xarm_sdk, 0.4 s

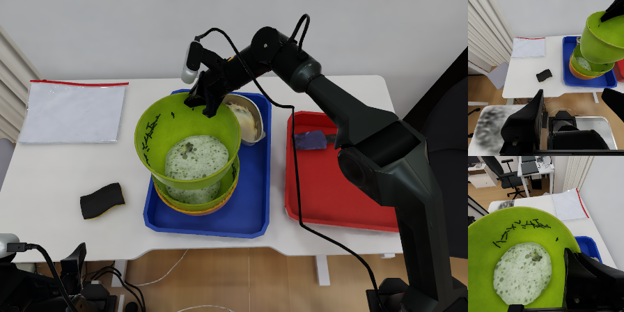R 423 106 303, 3 73 -69, 99 -9 -5, 5. L 91 306 363, 71 3 -70, 0 -100 -3, 100. Camera 7 17 849, 45 -1 -89, -1 -100 0
right.set_servo_cartesian([422.5, 105.8, 303.0, -175.7, -46.5, 81.7])
right.set_gripper_position(45)
left.set_servo_cartesian([90.6, 306.3, 362.7, -177.2, -45.6, -1.8])
left.set_gripper_position(850)

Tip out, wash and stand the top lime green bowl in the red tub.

right.set_servo_cartesian([422.4, 105.8, 304.5, -175.6, -46.6, 81.5])
right.set_gripper_position(0)
